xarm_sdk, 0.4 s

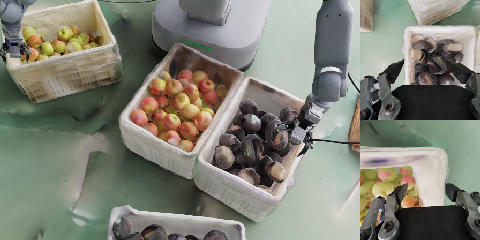R 469 -732 245, 18 -19 -96, 62 -74 26, 83. L 563 485 401, 34 -12 -93, -20 -98 6, 101. Camera 1193 262 1496, -48 -13 -86, -33 94 4
right.set_servo_cartesian([468.6, -731.7, 245.1, 164.8, -0.7, 40.1])
right.set_gripper_position(700)
left.set_servo_cartesian([562.6, 484.6, 400.7, 176.5, -20.7, -10.2])
left.set_gripper_position(846)

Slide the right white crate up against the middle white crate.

right.set_servo_cartesian([461.8, -708.9, 233.0, 166.5, -1.5, 40.8])
right.set_gripper_position(697)
left.set_servo_cartesian([562.6, 484.4, 400.6, 176.4, -20.7, -10.2])
